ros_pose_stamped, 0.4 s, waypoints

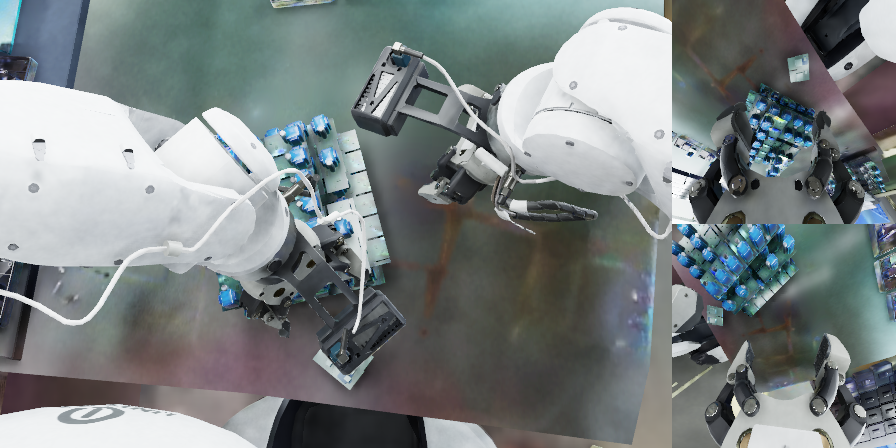R 389 -187 211, 20 45 -87, 91 -41 0, 90. L 249 -58 182, -15 -16 -98, -70 71 -1, 80. Camera 146 -200 843, 25 18 -95, 5 -98 -17
right_pose: {position: {x: 0.3888, y: -0.1870, z: 0.2108}, orientation: {x: -0.813, y: -0.525, z: -0.213, w: 0.137}}
right_gripper: {position: 0.0900}
left_pose: {position: {x: 0.2492, y: -0.0576, z: 0.1820}, orientation: {x: 0.375, y: -0.920, z: 0.048, w: 0.099}}
left_gripper: {position: 0.0801}

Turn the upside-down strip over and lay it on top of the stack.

right_gripper: {position: 0.0905}
left_pose: {position: {x: 0.1805, y: -0.0688, z: 0.0886}, orientation: {x: 0.472, y: -0.874, z: 0.052, w: 0.098}}
left_gripper: {position: 0.0802}
